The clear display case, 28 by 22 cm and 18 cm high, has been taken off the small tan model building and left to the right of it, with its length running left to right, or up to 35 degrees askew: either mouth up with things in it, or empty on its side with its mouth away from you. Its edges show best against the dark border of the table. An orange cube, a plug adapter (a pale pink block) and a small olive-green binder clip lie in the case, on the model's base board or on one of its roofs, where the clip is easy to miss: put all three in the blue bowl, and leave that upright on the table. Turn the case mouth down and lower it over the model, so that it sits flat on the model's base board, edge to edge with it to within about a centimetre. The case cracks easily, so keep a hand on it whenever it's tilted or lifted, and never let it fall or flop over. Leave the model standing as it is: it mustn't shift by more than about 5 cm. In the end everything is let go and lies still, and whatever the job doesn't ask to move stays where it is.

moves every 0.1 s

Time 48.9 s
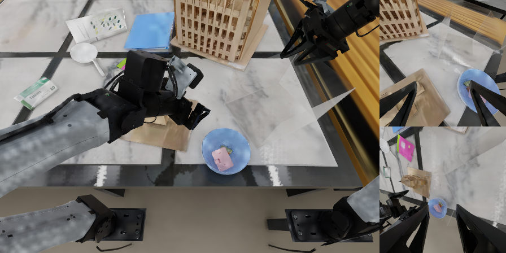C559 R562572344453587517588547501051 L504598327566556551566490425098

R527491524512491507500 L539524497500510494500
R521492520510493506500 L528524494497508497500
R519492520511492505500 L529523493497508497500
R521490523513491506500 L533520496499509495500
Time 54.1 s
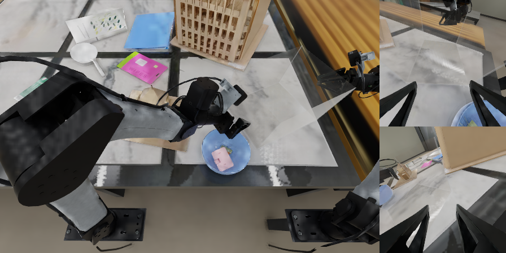C559 R619616367414530541549530582051 L538617329583543535545485412098

R497489503
R497489503
R497489503
R497489503
R497489503
R498490503
R499491502
R500493502
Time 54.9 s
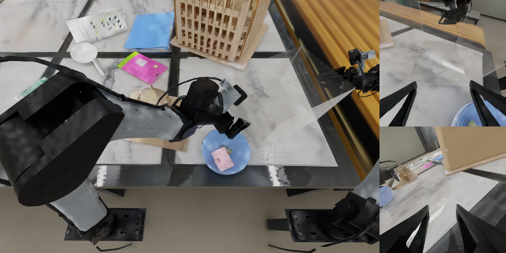C559 R618615368413529541549530582051 L538617329583543535545485412098

R500494501
R500494501
R500494501
R500495501
R500495501
R500495501
R500495501
R501495501
R501495500
R501495500
R500496500
R500496500
R500496500
R500496500
R500496500
R500496500
R501496500
R500496500
R500496500
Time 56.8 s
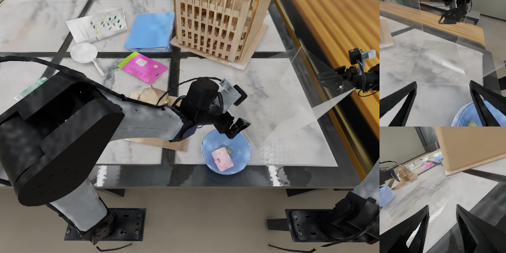C559 R618615368413529541549530582051 L538617329583543535545485412098

R490496495501497499460 L506500503
R480496489501494499460 L513500506
R473498485500492500470 L515499507
R471502484500492499488 L514500504501500500500
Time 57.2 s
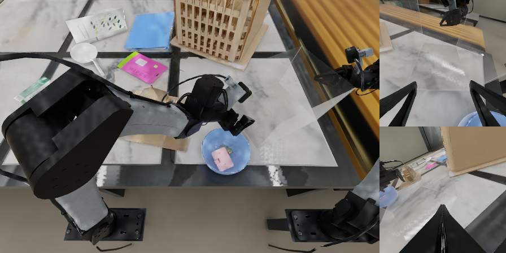C559 R612612366411528537544531584000 L542615331584541535544485411098

R477506486500494499500 L510499503
R481507489499495499500 L508499503
R484507491499495499500 L508494503502499499500
R482508491497494499500 L509490502503500498500
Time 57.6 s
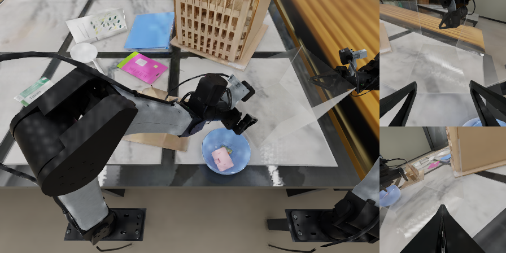C559 R608613364410528534542530586000 L544615332584541534544485411098

R485508490496495499500 L509491505504502497500
R487508489496496499500 L509492508504504496500
R490508487496497499500 L509493513504508495500
R492508486495497499500 L509493517505512495500
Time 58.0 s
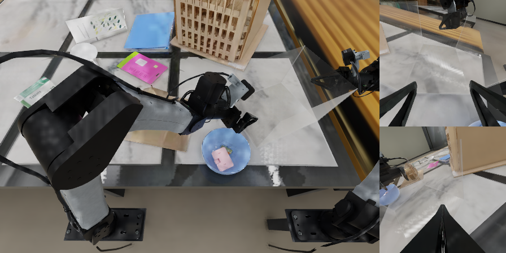C559 R610612363411528536543528586000 L545616334586539531540484410098

R492507485494498500500 L509493518506515494500
R491507485494498501500 L510493518507516493500
R490507485495499501500 L511492517506516492500
R489507485495500502500 L512492516506516492500
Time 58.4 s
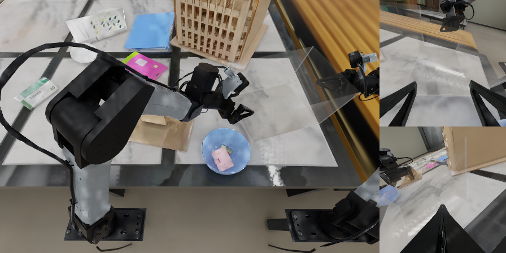C559 R614612361413528540547528584000 L545617341592534520527482405098

R487506486495499502500 L513492512506515493500
R485506487494499503500 L514491508506514494500
R486506490495499502500 L511493505505511496500
R488506492495499502500 L508494502504508498500
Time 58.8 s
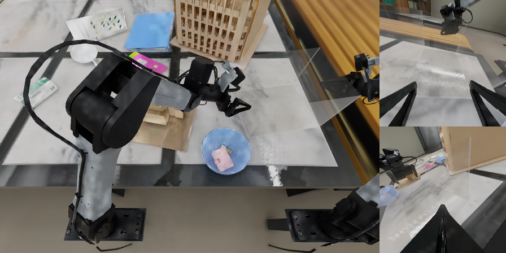C559 R616612359414528543550528582000 L545617347595529512518482403098

R493505494495498502500 L502495499503505499500
R497505495496498502500 L498496497503503499500
R501505497497498501500 L496496497502502499500
R504508500 L494498498
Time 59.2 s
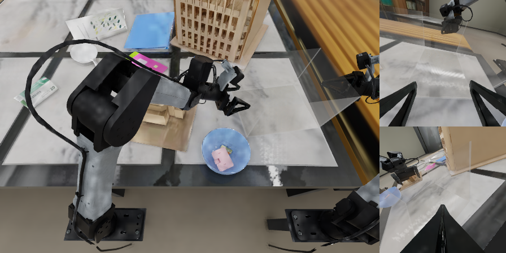C559 R616610358414528542550531581000 L545617347595528510516483403098

R507512500500499500500 L492499498
R510517500 L490499497
R512519499498501500500 L488500497501501501500
R513519499 L486502498
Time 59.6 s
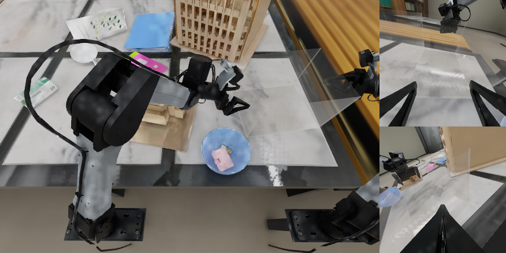C559 R616609359413527542549529582000 L544617347596527509514483402098

R512519499 L487502498
R511519499 L489502496
R508520497497500501500 L491501495
R506520497497500501500 L491501495
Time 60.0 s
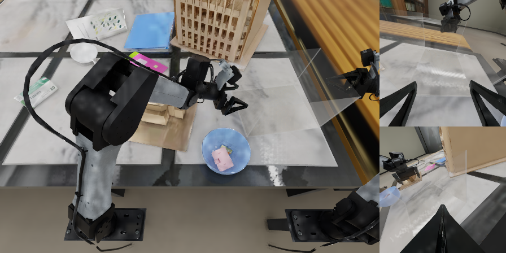C559 R618608359414527543549529582000 L543617348596527510514484402098

R506520497 L491500495
R507519497 L491500495
R507520497497501500500 L491500495
R507519497497501500500 L492500496
R506519497496501501500 L492500496
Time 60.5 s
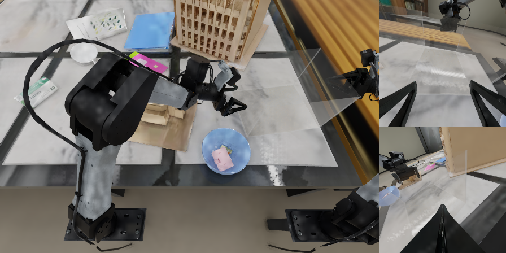C559 R618608359414527543549527582000 L543618347596528509514483402098

R506519496496501501500 L493497497
R506519496496501501500 L494496497
R506519496496501501500 L494496497
R506519496496501501500 L495495498
R506519496496501501500 L495495498
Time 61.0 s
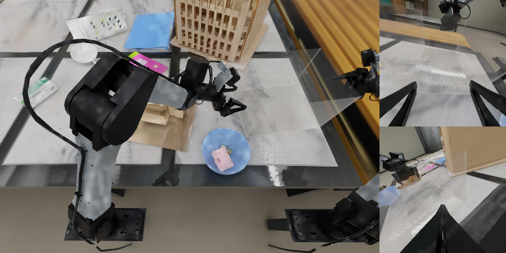C559 R618608359414527543550527582000 L542618347595528509514483402098

R504518496496500501500 L495495498
R502516496496500501500 L495495498
R500510497 L495495498
R500505498 L496495498
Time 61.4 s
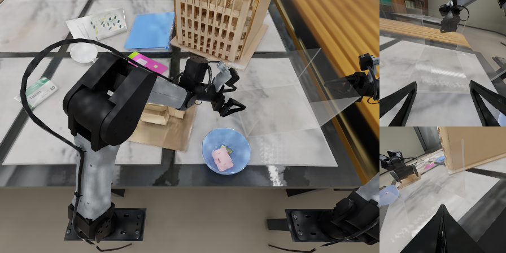C559 R619612359414528543550530581000 L541618347595529509515483402098

R500504498 L498495499
R500504499 L499497499
R500504499
R500504499
R500504499
R500504499
R500504499
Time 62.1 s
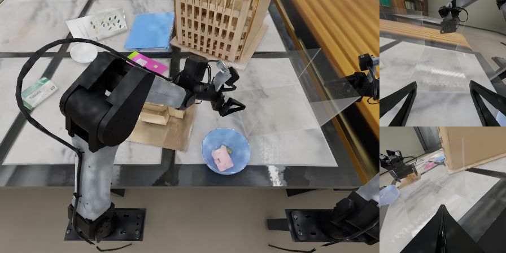C559 R619612359414528543550530581000 L541617347595528509514484402098

R500503499
R500502499
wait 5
R499508499495503504500 L502506499507499501500
R499514499490507507500 L504512498514499502500
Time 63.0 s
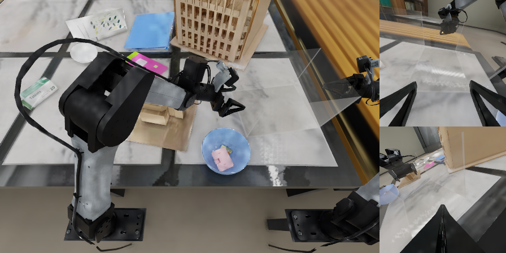C559 R619615358414528543551531580000 L541618346595528510514487402098

R499516498485509511500 L505517498519498502500
R500511498481511514500 L506521498522498503500
R496503500484510513500 L511523497519498504500
R493499500487508512500 L513525497515498505500
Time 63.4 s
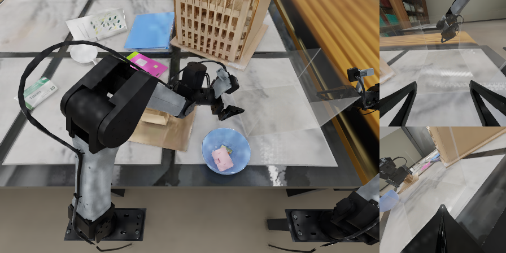C559 R619624357415527546553549569000 L542618346596524516515509401098

R490493500490506510500 L513526498511498505500
R492487503494505507500 L511529499507497505500
R492482503497503505500 L510528499503498504500
R490476504500501503500 L511525498500499503500
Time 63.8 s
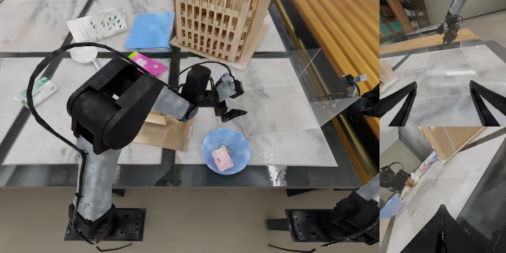C559 R617628355416526547553560561000 L544620346595524519515518403098

R488474505503500501500 L512521498
R487475506504499501500 L513518498500500502500
R489476505503499501500 L512516499
R491477505504499501500 L510515501
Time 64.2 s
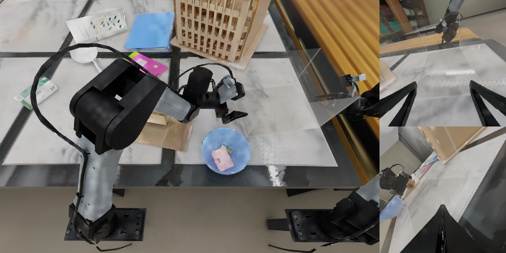C559 R616628355416526547552560560000 L545621345595525519514519403098

R491477506504499500500 L510515501
R492477506504499500500 L510515501
R492477505504499500500 L510515500
R492477506505499500500 L510515500
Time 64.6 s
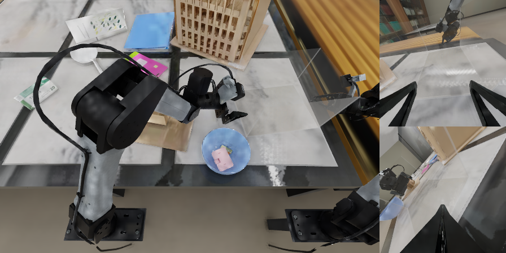C559 R616628355416526548553560560000 L545622346595525520515519403098

R491477506505499500500 L509512499
R491477505504499500500 L509507499
R491477505504499500500 L509506499
R491477505504498500500 L508505499
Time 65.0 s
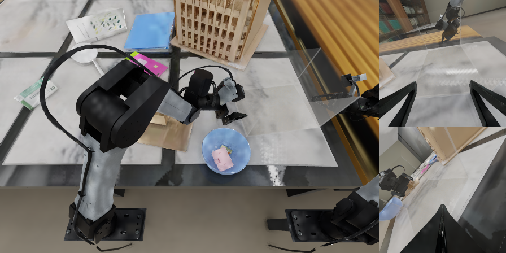C559 R617628356416526548553559560000 L545624346595526520515518403098

R490478504503498501500 L507503498
R490478504503498501500 L507502498
R490478505503498500500 L507501498
R490478505504498500500 L507501498
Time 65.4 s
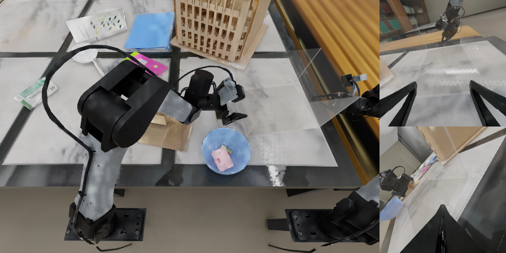C559 R617628356417526549553560560000 L546624346595526520515518403098

R489478505504498500500 L506501498
R489478505504498500500 L506500498
R489478505504498500500 L506501498
R489478504503498501500 L506500498
R489478504503498501500 L506500498
R489478504503498500500 L506500498
R489478504503498500500 L506500498
R489478504503498501500 L506500498
R488478504503498501500 L505500498
R487479505503497501500 L504500498
R487479505503497501500 L504500498
R487478505503497500500 L504500498
R487478505503497500500 L503500498
R487479505503497501500 L503500498
R487479505503497501500 L503500498
R487478505503497500500 L503500498
R487479505504497500500 L503500498
R487479505504497500500 L503500498
R487479505504497500500 L503500498
R500500500500500500500 L500500500
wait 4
R504499501 L495500499
